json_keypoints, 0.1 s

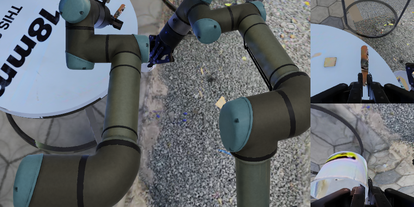R 641 68 441, -27 59 -76, -93 -37 4, 7. L 750 176 581, 42 -29 -86, -62 -78 -4, 10. Camera 2 173 1655, 37 -7 -93, -19 -98 0
{"right": {"points": [673.4, -3.3, 531.7, 653.1, 72.7, 440.1, 628.3, 62.7, 441.2]}, "left": {"points": [699.1, 210.9, 683.5, 740.7, 164.1, 580.0, 759.1, 187.4, 581.2]}}

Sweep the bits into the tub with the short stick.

{"right": {"points": [673.4, -3.2, 531.8, 649.9, 71.5, 440.3, 631.4, 64.0, 441.1]}, "left": {"points": [764.1, 259.5, 681.6, 802.1, 210.3, 578.4, 816.5, 224.2, 579.0]}}
